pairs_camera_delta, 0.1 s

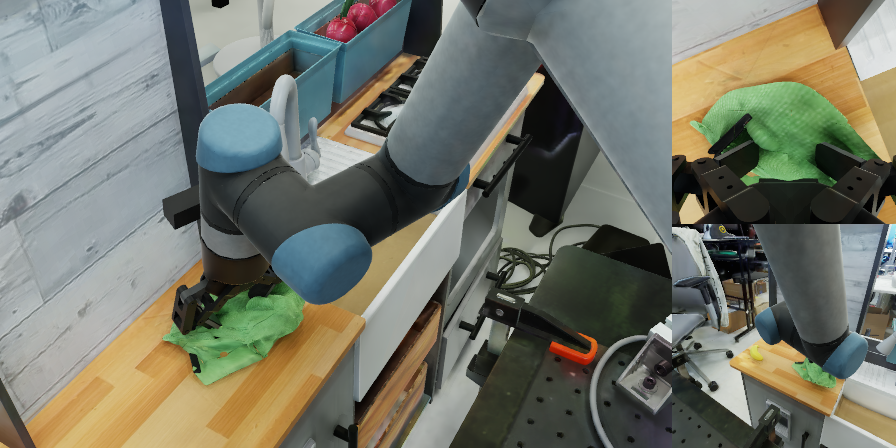R -121 107 861, -12 65 75, 79 -39 46, 56. Camera 658, 0 -77 -64

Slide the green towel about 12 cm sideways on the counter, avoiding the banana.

position x=-23 y=+19 z=-27 rotation rx=+0.3 ry=-0.3 rz=+0.2 grip=-1
